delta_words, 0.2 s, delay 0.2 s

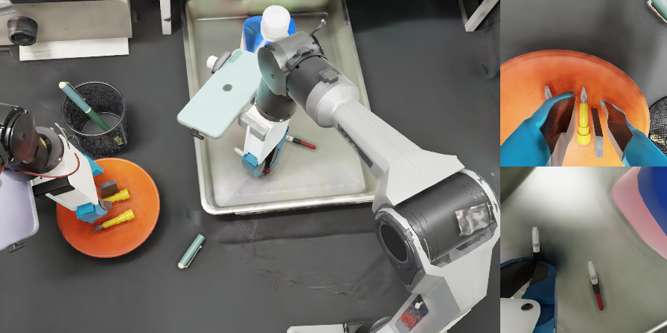R 99 854 331, 0 100 1, 58 -1 81, 3. L -148 842 258, 9 99 5, -34 -2 94, 6. Camera 866, 9 93 36, 100 -9 0

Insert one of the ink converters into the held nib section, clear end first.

R left 13 up 62 near 20 tipaway 6 cw 2 tipleft 8 close 3 L right 7 up 53 away 3 tipaway 10 cw 5 tipright 2 close 6
